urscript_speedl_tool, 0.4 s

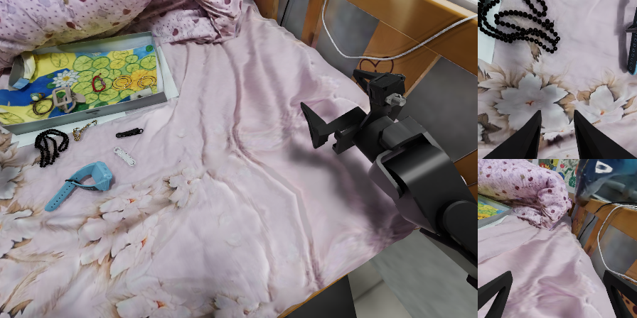R 158 261 274, -41 5 91, 85 -33 41, 99. L -445 325 155, 0 100 0, 74 0 -67, 35. Base. Camera 401, 0 87 48, 100 0 0

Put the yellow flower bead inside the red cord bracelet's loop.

speedl(in_tool([0.000, 0.000, 0.000, 0.00, 0.00, 0.00]), a=5) # right
rq_move(2) # right
speedl(in_tool([-0.207, 0.108, 0.019, 0.10, 0.01, -0.24]), a=5) # left
rq_move(163) # left
set_base([0.000, 0.000, 0.004])
